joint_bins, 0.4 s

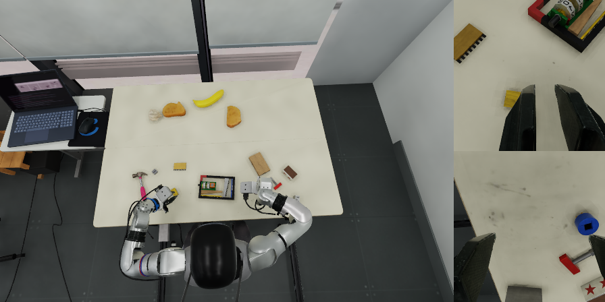R joints -54 -68 59 -25 -2 64 75, 230 -190 85, -3 3 -100, 99 -15 -3, 81. L joints -2 58 -1 -14 -22 31 -53, 250 191 86, 43 -57 -70, -81 -58 -2, 17. Camera 68 -35 1104, 35 -2 -94, -7 -100 0

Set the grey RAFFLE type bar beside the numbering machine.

124 100 157 125 110 122 131 254 128 128 128 128 128 128 128 52
